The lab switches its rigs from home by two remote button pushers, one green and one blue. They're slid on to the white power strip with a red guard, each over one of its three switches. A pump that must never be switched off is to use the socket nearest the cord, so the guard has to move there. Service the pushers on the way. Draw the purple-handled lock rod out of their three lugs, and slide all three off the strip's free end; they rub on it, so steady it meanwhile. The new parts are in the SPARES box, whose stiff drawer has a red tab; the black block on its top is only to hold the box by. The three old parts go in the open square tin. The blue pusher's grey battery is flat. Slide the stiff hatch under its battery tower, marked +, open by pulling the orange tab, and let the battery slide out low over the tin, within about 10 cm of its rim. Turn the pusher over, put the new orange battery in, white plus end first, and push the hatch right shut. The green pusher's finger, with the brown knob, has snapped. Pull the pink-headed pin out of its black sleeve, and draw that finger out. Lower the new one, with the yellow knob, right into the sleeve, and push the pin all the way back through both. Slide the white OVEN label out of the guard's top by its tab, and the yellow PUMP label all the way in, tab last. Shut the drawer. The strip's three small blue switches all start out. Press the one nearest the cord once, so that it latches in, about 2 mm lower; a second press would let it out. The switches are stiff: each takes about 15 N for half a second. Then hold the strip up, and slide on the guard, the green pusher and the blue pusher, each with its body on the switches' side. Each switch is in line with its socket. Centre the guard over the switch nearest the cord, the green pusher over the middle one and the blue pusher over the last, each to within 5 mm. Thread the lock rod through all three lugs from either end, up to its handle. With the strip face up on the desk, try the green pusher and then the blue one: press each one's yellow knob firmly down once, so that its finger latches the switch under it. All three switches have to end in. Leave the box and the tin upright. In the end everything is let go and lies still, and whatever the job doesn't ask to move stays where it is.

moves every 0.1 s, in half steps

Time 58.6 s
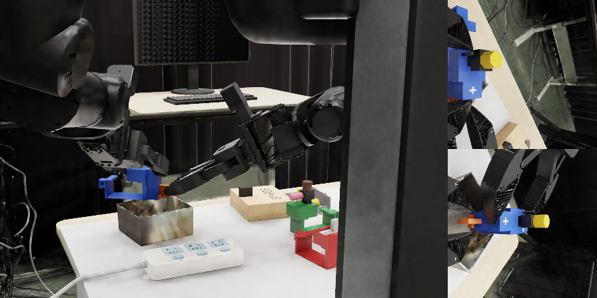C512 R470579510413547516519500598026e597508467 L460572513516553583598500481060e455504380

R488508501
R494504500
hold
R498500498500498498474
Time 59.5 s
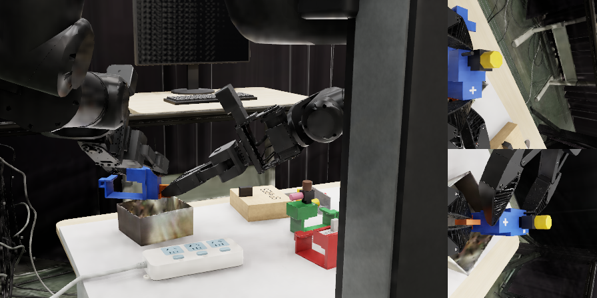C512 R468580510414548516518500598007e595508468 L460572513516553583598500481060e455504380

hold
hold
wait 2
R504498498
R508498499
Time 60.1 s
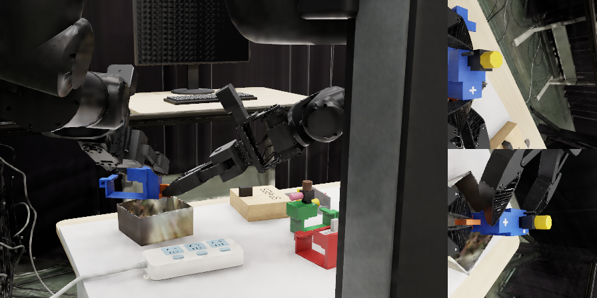C512 R469580510414548516518500598007e595508468 L461571514516553583598500481060e455504380

R512500497
R514500495
R518500495
R518500495
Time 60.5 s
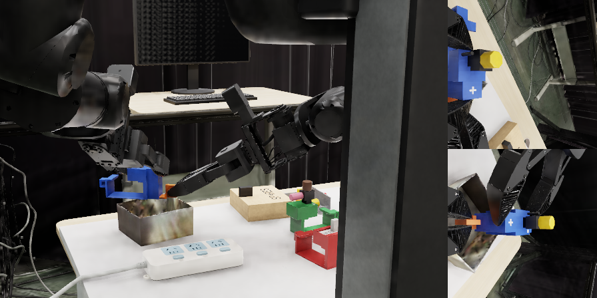C512 R472580509414548516518500598007e598507467 L461571514516553583598500481060e455504380

R516500495
R514500497
R510500497
R506500498
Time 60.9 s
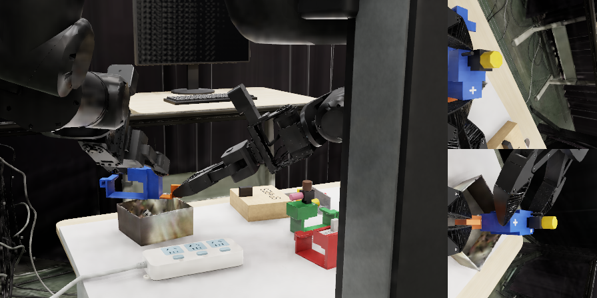C512 R474580509414548516518500598007e600507467 L461572513516553583598500481060e455504380

hold
hold
hold
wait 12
R500500498500500500514
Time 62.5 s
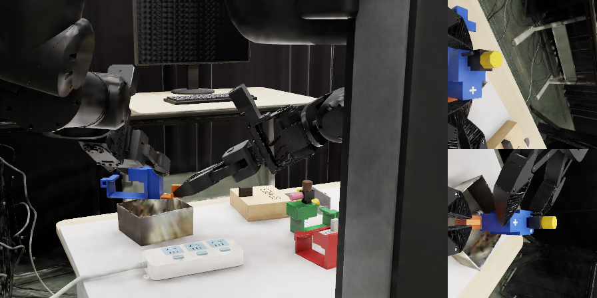C512 R474580509414548516518500598007e600507467 L461572513516553583598500481060e455504380

R500500498500500500513
R500500500500500500511
R500500502500500500505 L508496503
L508496501
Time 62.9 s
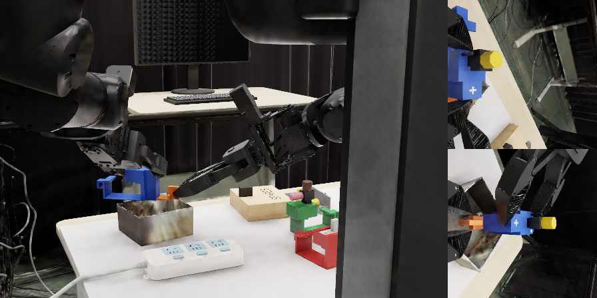C512 R475580508413548515518500598019e600507466 L460572513515553583598500482060e455504380

L506496500
L506498500
L506500500
L506498500
L506498500
R506498500 L506498500
R514494499 L506498500
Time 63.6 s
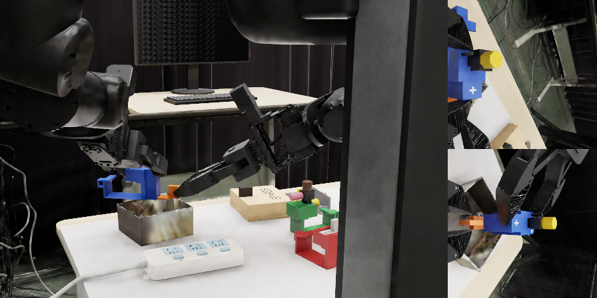C512 R475579508413548515518500598019e602506467 L460572513515553583598500482060e455504380

R530486498 L506498500
R544480495 L504500500
R564484507500496494500 L502498500
R577488518501494490500 L502496500
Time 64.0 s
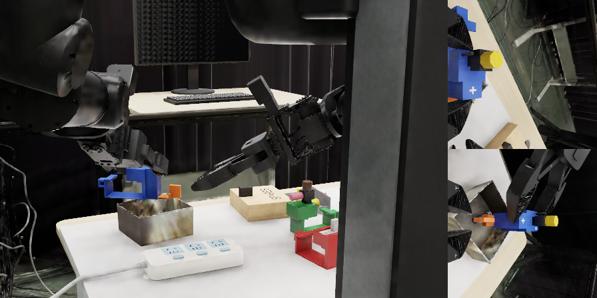C512 R485576509415550514516500599019e611503468 L460571514516553583598500482060e455504379

R589500543503488482500 L502482500502498498490
R594510557504484476500 L502472500
R598514578504482474500 L502462502503490488490
R600514584504480474500e522466548 L502456504504482476490
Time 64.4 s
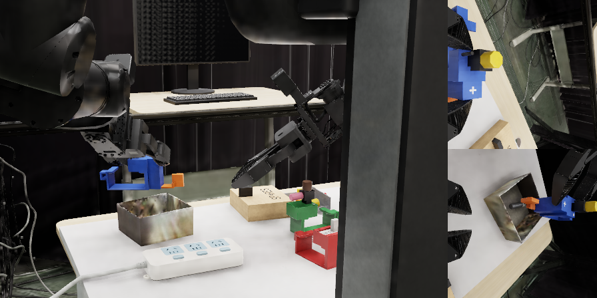C512 R505579520423564504503497600019e619495477 L461566514515551585599494486060e457504378

R606520588506480474500e513470545 L508460507507472462490
R604522588504482474500 L507466509509466455490
R606524586504480474500 L509474509510464449490
R604520586504478474500 L507476509510464447490
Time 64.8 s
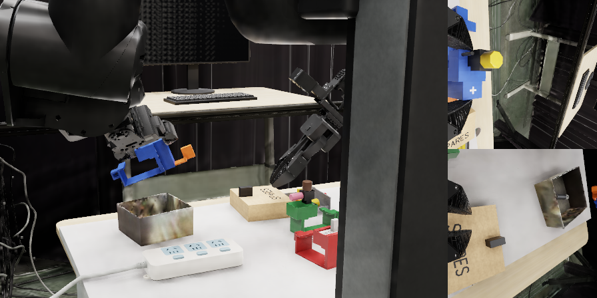C512 R524583534434575495489496599019e621490485 L464559515512542590594465504060e469506376

R604524584502480474500 L509476509512466445490
R598520582500480476500 L510478507512468443490e544500497
R579516566500484480500 L510480507512470443490e530498496
R558512553501488486500 L512484507512472445490
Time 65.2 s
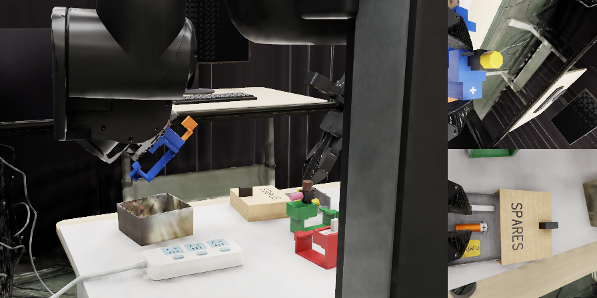C512 R545588550450585486472499596019e615486495 L466553518504529596564426520060e481507376

R530508526501492492500 L517482507515474441490
R515506513 L514478507517476441490e536498505
L510480507517478441490e520498504
L517482507517482441490
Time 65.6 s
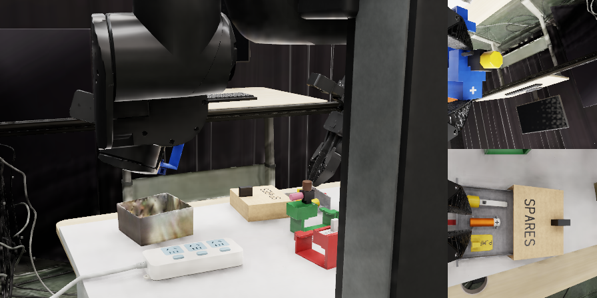C512 R548588553452587485471500596019e613486498 L469548520497516599522404516060e488506377

L519480509519484441490
L517478509520484441490e500502504
L517480509522488442490e492504505
L523478510522492442490
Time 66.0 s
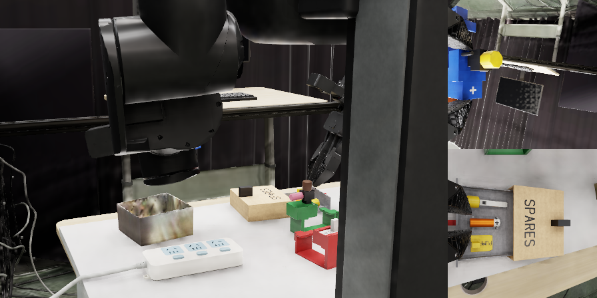C512 R548589552452587485470500596019e613486498 L472543521490503599477403501060e490507378

L519478511522494442490
L519474511525494440490e491508517
L517476511524496444490
L521478512524498448490
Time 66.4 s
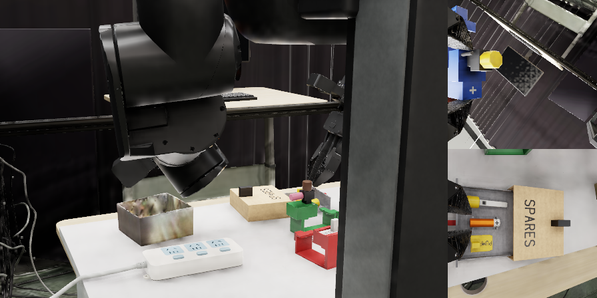C512 R548589552452587485470500596019e613486498 L474538523485491598438423484060e489508381

L513484509519498459490
L513488509514500471490e475508514
L508492507509500485490e465506507
L510496505504502496490
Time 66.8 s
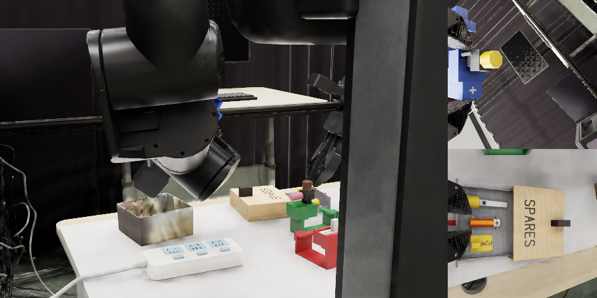C512 R548589552452587485470500596019e613486498 L476536524481486597426437477060e486509384

L506498502
Le488502499
L500496502e488502499
L502496502
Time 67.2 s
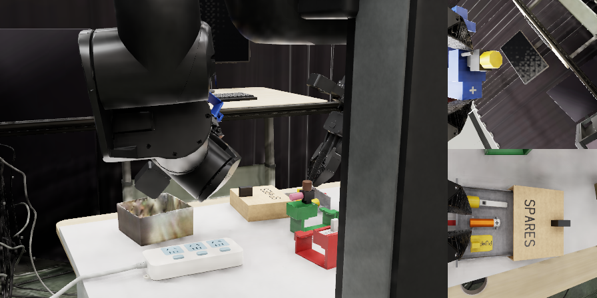C512 R548589552452587485470500596019e613486498 L476536524481486597426437477060e484509384

L502494502
L500496502
L500496502
L500496502
L500496502
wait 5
R498504500
R494508500
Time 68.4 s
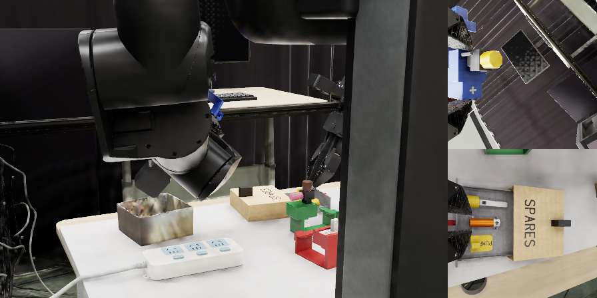C512 R548589552452587485470500595019e612486498 L476535524481485597426438476060e484509384

R488518497
R484526497
R482532495
R482532497
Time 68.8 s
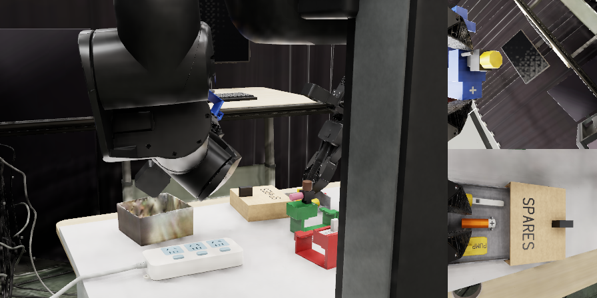C512 R545594551452587485470500595019e607488498 L476535524482485597426438476060e484509384

R486528497
R488522499
R494514502
R496506502
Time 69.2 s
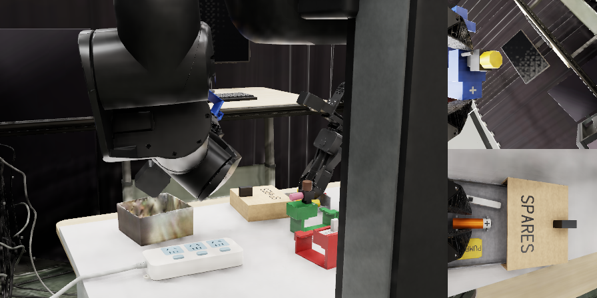C512 R542598550452587485470501595019e602490499 L476535524482485597426438476060e484509384

R500502502500500500481
R500502502500500500481
R500500502500500500488
R500500502500500500488
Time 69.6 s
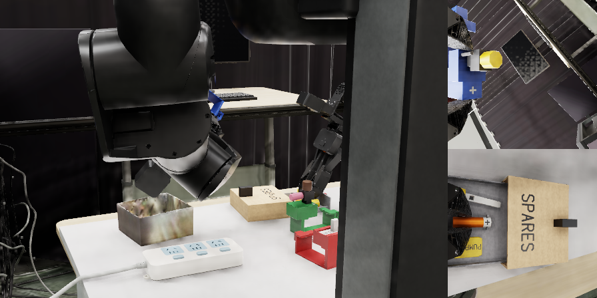C512 R542599551452587484470501595014e602490499 L476535524482485597426438476060e484509384

R500500500502500500488
hold
hold
hold
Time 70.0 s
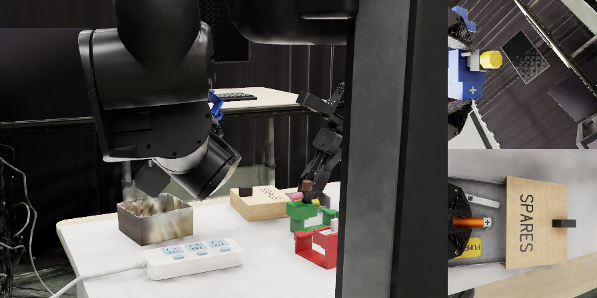C512 R542598551452587485470500595014e602490499 L476535524482485597426438476060e484509384

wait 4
R500494500
R500486500
R500464502
R498448500502498502490
